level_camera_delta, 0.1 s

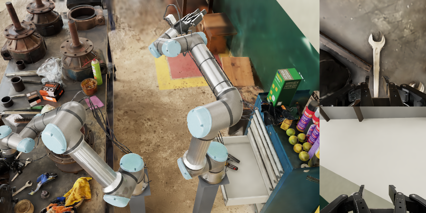R 207 735 1322, 75 -37 54, 38 -43 -82, 56. L -804 1448 842, -7 98 -16, 92 0 -40, 34. Camera 2138, 0 73 68, 100 0 0

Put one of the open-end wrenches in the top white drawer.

R500500500500500500501 L501504502500500500499
